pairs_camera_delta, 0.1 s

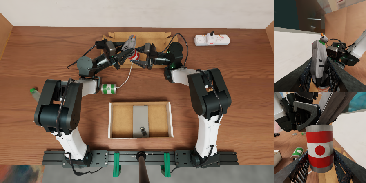R -17 -165 701, -99 -10 0, 10 -99 9, 52. L -35 -184 628, 87 -49 -4, 47 85 -24, 35. Camera 790, 1 -32 -95

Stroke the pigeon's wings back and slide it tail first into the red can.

R: position x=+3 y=-4 z=+4 rotation rx=-0.7 ry=+0.2 rz=+0.6 grip=-12 | L: position x=+0 y=-1 z=-3 rotation rx=+0.6 ry=-0.1 rz=+0.5 grip=-2
